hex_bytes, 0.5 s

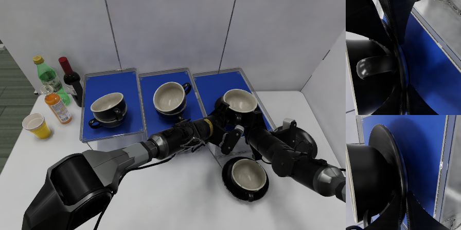R 225 563 388, -15 54 83, 11 84 -53, 4. L 161 562 411, 60 54 59, -37 84 -40, 5. Camera 732, 0 79 61, 100 0 0

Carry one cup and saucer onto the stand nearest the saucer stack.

8078A68738017FE7FFFFF7F38A48748027FD80BFFF
